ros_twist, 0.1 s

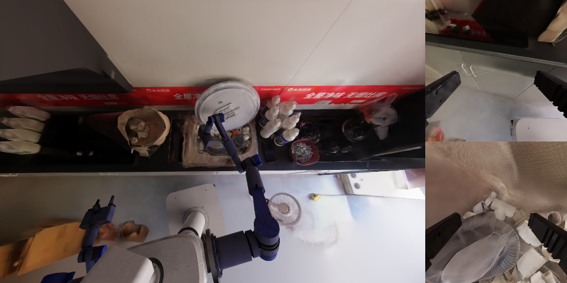R 602 -247 -7, -19 31 -93, 97 22 -13, 76. L 349 428 114, 85 1 -53, 1 -100 0, 82. Base. Head -28 47. Camera 281 -251 1050, 28 -7 -96, -24 -97 0

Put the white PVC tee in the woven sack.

right_twist: {linear: {x: 0.034, y: 0.032, z: -0.124}, angular: {x: 0.02, y: -0.09, z: 0.03}}
right_gripper: {position: 0.074}
left_twist: {linear: {x: 0.000, y: 0.000, z: 0.000}, angular: {x: 0.00, y: 0.00, z: 0.00}}
left_gripper: {position: 0.082}
cmd_vel: {linear: {x: 0.000, y: 0.000}, angular: {z: 0.00}}
head: {pan: 0.00, tilt: 0.00}
